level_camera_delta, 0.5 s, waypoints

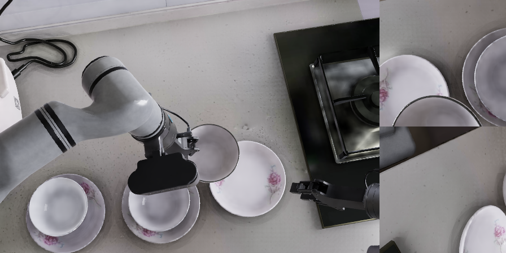R 207 853 152, -62 75 23, -70 -66 26, 26. L -14 839 219, 24 97 2, -97 24 -7, 3. Camera 938, 0 95 31, 100 0 0

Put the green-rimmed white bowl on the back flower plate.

R500500500500500500499 L568513480500517500497
